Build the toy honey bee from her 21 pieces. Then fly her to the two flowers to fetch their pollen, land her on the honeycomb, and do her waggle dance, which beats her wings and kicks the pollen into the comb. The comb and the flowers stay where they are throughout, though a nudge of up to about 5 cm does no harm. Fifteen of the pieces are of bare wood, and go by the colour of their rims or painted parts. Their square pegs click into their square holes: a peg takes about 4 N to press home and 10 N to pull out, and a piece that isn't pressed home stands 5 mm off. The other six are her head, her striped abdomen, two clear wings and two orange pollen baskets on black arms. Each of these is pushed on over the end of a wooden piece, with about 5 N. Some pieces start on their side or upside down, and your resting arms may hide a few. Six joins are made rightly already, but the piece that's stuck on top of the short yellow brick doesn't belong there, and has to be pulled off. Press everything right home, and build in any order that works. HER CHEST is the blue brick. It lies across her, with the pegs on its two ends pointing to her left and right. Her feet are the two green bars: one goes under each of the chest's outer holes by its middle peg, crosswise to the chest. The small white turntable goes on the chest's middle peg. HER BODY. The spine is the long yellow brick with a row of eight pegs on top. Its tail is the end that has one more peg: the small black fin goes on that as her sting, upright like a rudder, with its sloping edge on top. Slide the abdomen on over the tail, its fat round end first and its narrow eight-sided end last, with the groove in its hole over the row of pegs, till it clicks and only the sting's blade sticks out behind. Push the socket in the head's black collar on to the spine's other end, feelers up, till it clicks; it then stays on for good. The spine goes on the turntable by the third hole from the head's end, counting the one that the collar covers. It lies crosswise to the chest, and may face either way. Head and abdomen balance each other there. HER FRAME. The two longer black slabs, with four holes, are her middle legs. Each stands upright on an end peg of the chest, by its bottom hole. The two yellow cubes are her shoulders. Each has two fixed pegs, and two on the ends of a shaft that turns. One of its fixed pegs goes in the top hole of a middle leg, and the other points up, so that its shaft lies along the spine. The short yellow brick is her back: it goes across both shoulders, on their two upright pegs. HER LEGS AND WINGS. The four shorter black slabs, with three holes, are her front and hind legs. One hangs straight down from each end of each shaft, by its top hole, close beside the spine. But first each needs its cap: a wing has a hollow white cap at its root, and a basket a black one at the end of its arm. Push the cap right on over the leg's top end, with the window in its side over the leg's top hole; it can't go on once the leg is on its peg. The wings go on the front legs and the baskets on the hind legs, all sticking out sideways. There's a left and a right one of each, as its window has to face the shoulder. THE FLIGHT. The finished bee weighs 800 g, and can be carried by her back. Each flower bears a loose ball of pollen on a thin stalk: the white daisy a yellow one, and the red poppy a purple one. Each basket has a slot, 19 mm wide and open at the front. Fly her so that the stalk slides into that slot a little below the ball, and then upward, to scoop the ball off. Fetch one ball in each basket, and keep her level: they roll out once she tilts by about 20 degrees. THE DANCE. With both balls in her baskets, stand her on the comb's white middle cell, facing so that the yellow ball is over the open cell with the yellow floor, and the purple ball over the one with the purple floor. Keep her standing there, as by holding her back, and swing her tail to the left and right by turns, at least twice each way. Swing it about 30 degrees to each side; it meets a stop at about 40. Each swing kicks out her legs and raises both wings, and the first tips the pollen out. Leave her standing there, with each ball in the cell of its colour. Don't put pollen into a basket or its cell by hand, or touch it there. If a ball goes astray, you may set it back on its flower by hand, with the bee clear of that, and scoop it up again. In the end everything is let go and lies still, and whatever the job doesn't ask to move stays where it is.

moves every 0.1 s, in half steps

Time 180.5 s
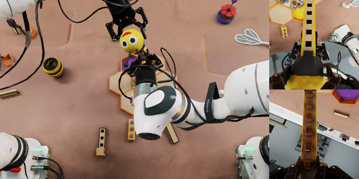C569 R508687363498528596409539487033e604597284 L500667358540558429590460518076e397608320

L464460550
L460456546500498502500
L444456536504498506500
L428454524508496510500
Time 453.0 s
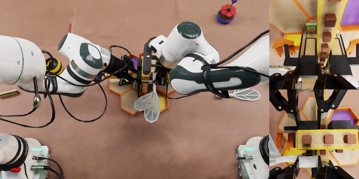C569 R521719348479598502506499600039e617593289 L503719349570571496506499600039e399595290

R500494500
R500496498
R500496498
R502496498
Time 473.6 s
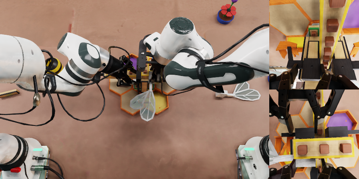C569 R517719351481598501506500600052e615595293 L502721348570571494507502600051e399596291

R494502490 L506494512
R494500492 L506494510
R496500494 L506496508
L504498506
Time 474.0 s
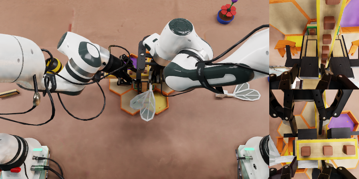C569 R517719349481598501506500600052e615595292 L502720349570571494507501600051e399596291

R502482500 L488486504
R506462500 L472474504
R510442500 L456462504
R516424500 L444450500
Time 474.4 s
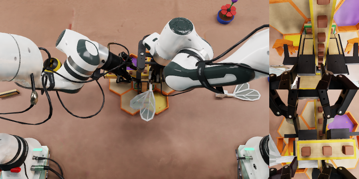C569 R516717350481598501506500600052e615594291 L501718352570571495507500600051e397595290

R528416498496504498500 L424452490
R540414498494508496500 L408458486498498502500
R556432500490514494500 L392476480498496502500
R566450502488520492500 L384492474496496504500
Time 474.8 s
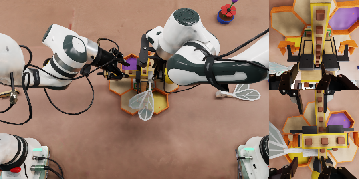C569 R520708349482598499510502600052e619592287 L490713353570571497505499600051e388592288

R572464502486526492500 L382504470496496504500
R576476500484530492524 L384510470498496506500
R580484496484532492524 L386512472498496506500
R582486494484532490524 L386512472500496506500
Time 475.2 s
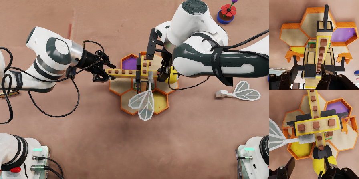C569 R528707350485599494521509597070e622591285 L475715352568573497503501600051e378591285

R568486492488526492512 L412506476
R568486490488526492500 L412506478
R570486490486528492500 L408506478502498504500
R578488490484532492500 L398512480502496504500
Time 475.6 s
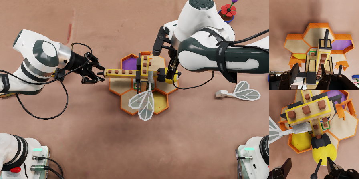C569 R536708350487599489533515593076e624591284 L463717351567574499500502600051e372590282

R564486492488526494500 L416508480
R566488492488528494500 L414506478
R568490488486528494500 L410506478502498502500
R576492486484532492500 L400510478502498504500
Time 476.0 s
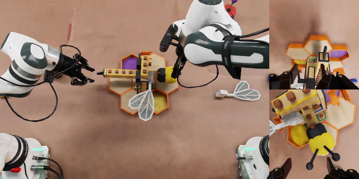C569 R542709351488598485542519589076e625591283 L453719351566575500498502600051e366590279

R564490488488526494500 L420504478
R564490490488526494500 L420504476
R566492488486528492500 L418504474500498500500
R572494486484532492500 L408506474500498500500
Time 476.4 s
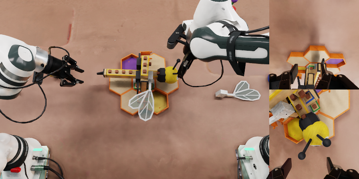C569 R551711351489597479554523581076e627590283 L439722351563578502496501600051e361591275

R560490488488526494500 L426502474
R562492488486526494500 L426502474500496500500
R564494486486528494500 L424502474
R572496486484532492500 L414506474500496500500
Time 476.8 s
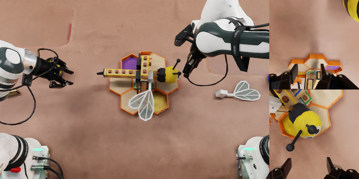C569 R559713351490596474564526572076e628590283 L427724350562579503494501600051e357591270

R560494488488526494500 L432502476
R560496486486526494500 L430504476500496498500e484510442
R562496486486528494500 L428504476502498500500e490508444
R568500484484532492500 L416508476502498502500
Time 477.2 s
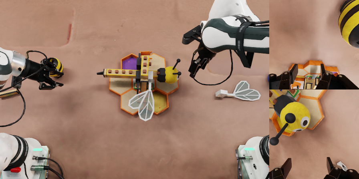C569 R565715351489595470571528564076e628590284 L417726349561579504491502600051e356592265

R556496486488526494500 L434506478
R556500486486528494500 L434506478502500500500
R558502486486528494500 L430508478504500500500
R564506486482532494500 L418510478504498502500
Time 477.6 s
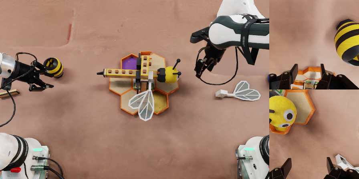C569 R573718350489593466579529554076e629590284 L405728349559581505489503599051e357592262

R552502488486526494500 L436506480
R554506490484526494500 L434506480e508504472
R554510490484528494500 L432508480502500500500e510502478
R560516490482532494500 L418512480502498502500
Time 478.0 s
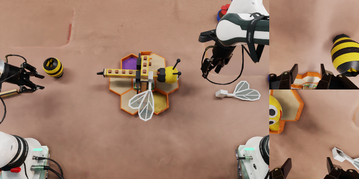C569 R582720350487591462586530541076e631590285 L392729348558581507486502599051e358592260

R548514492484526494500 L434512484
R548518492482526494500 L430514484
R550522492482528494500 L426516486500500502500
R556526492480532492500 L412520486
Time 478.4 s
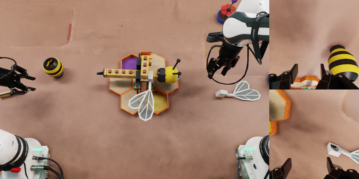C569 R590724350484589458591529529076e631591288 L382731346557582510483500599051e359592259

R546520494482526494500 L426518490498502504500
R548524494482526494500 L420520490496502504500
R548526494482528494500 L416524490496502506500
R554530494480532494500 L404526488496500506500
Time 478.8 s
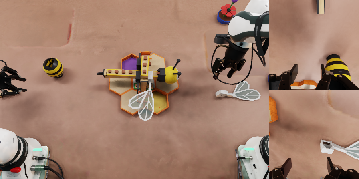C569 R597729350482587454595528516076e632592292 L370732346555583511481499598051e359592261

R544522494482526496500 L422522488496502504500e510492552
R546528494482526494500 L420522488496502504500e508492556
R548534494482528494500 L416524488496502504500
R554540496480532492500 L406526490496500506500
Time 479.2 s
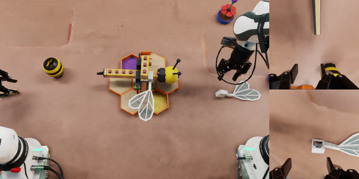C569 R605734349479584451596526503076e632593297 L359735345553584513479499598051e360591267

R544532498484526494500 L424522490496502504500
R528520500488518496500 L422522488496502504500
R510506504492512498500 L418522488496502504500
R498496508496508500500 L410524488
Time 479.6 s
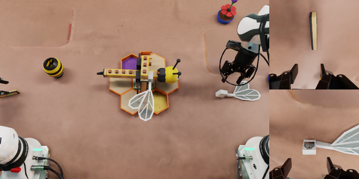C569 R609738347476582448597525495076e633594301 L347737345551585513477499597051e359591273

R496492510498506500500 L424520490496502504500
R498492510 L430520492
R500492508 L442518494496500502500
R500494504 L448516496
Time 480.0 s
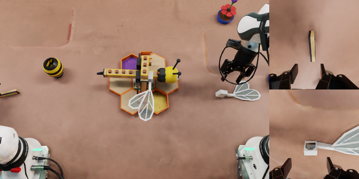C569 R609737349476582449597525493076e633594301 L337739344549586512477500597051e359591280

R500496500 L454514498
L462512498500500500500
L468512500
L474510500
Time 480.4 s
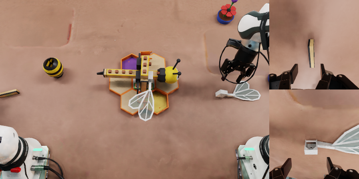C569 R609737349475582448597525492076e633594301 L332740343549587512476500597051e358592285

L476508500
L476508500502498500500
L476508502
L482508502
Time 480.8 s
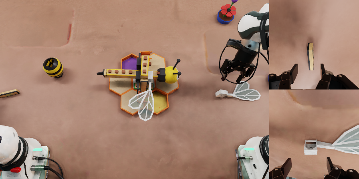C569 R609737349475582448597525492076e633595302 L329741343548587512475500597051e358592287

L488506502
L492506502
L496504502
L496504502
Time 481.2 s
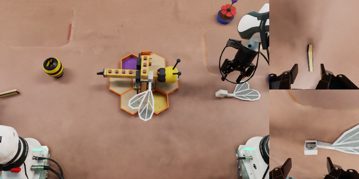C569 R609737349475582448597525492076e633595302 L328741343548587512475500597051e358592288

L496504502
L496504500
L496504500
hold
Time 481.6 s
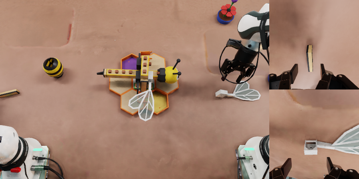C569 R609737349475582448597525492076e633595302 L328742343548587513475499597051e358593289

hold
hold
hold
L504498502
L504498502
L504498502
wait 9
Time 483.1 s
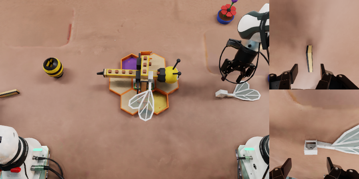C569 R609737349475582448597525492076e633595302 L328742343549587512476500597051e358593290

R496514492500498498500 L510516498
R492528486 L520532496502498498500
R488540478 L528546496
R486552472 L528560492
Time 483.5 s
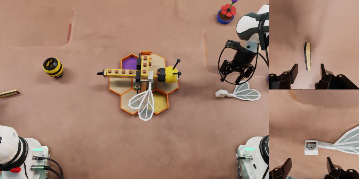C569 R608739348475581447597525493076e632595303 L331743345551585516473497596051e358593292

R488558470 L522566492494504504500
R490554470 L516564492494506506500
R492546476 L510556492494506506500
R492538480 L506548492494504506500
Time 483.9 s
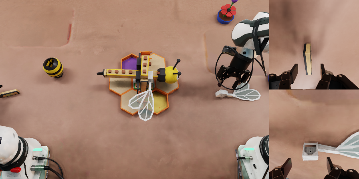C569 R606745344475581446597525493076e631596306 L335749345551585516474498596051e359595299

R494532484 L502542492496504506500
R494530484 L500538494496502504500
R496526486 L500534494496504504500
R496528486 L500534492496504504500
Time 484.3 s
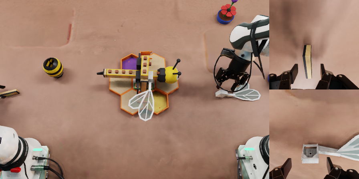C569 R606747343475581446597525493076e631597307 L337752345551585515474498596051e359596303

R496528484 L498534494496504506500
R496524486 L496530494496504506500
R498522488 L494526492496504506500
R500518492 L492522492496502504500
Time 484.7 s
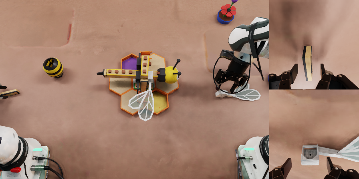C569 R605749342475581446597525493076e630597308 L337754345551585515474499597051e360597304

R500514494 L492520494
R500514494 L492520494
R500514494 L492520492498504504500
R500512494 L492518494
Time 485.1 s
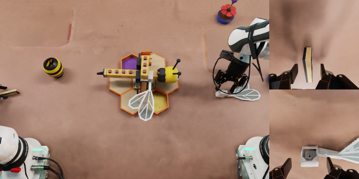C569 R605750341476581447597524493076e630597308 L337755345550585514475499597051e360598306

R500508494 L492514496
L494508498
L494502500
L496498500
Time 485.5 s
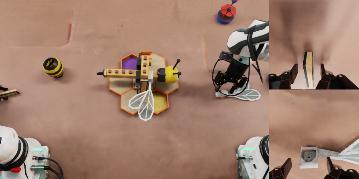C569 R605751341476582448597524493076e630597308 L336757344549586512476500597051e360599308

L498494502
L500494500
L502494502
L504494502
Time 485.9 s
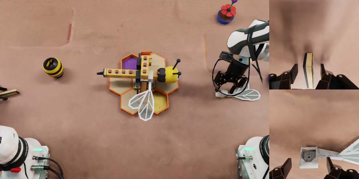C569 R605751341476582448597524493076e630597308 L336757344549586513476500597051e360599308

L506494502
L506494502
L504494502
L504494502
L504494502
L504494502
L504494500
L504496500
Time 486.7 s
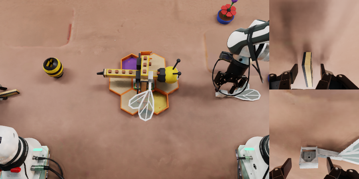C569 R605751341476582448597524493076e630597308 L336756345549586513476499597051e360599308

L504498498
L504498496
L502500494
L502500494
R500498502500500500460 L502500494498498500460
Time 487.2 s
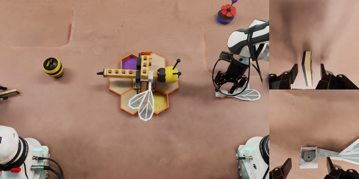C569 R605751341476582448597524493076e630597308 L336756345549586514476499597050e360598307

R500498502500500500460 L502500496498500500460
R500498502500498500460 L500500498498500500460
R500498500500498500460 L500500500500500500467
R500498500500500500460 L500500500500500500483
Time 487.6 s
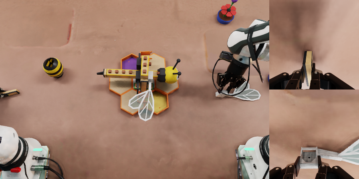C569 R605751341476582448597524493039e630597308 L336756344550586513475499597016e360598307

R500498498498500500461 L500500500500500500483
R500498498498500500461 L500500500500500500483
R500498498498500500461
hold
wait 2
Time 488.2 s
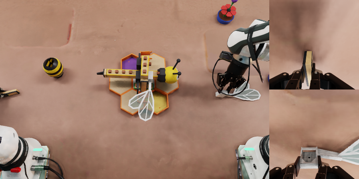C569 R605751341476582448597524493039e630597308 L336756344550586513475499597016e360598307

hold
hold
hold
hold
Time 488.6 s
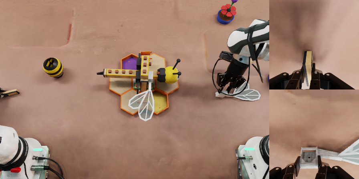C569 R605750341476582447597524493039e630597308 L336756344550586513475499597016e360598307

hold
R500476500 L500474500
R498452500 L502450500
R480426500506504502490 L528432502500504496490
R464406498512508502490 L556420508504508492490
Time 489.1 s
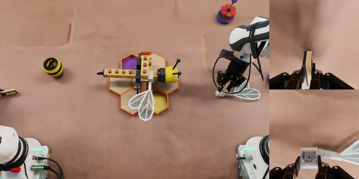C569 R603745342474581447596526493039e630596304 L337751344550586512477500597016e359596301

R446404494518510502490 L586428512506514488490
R430410484520512502490 L600440512506516486490
R422420472520514504490 L602454510506518486490
R442446470514510502490 L572472504502514492490
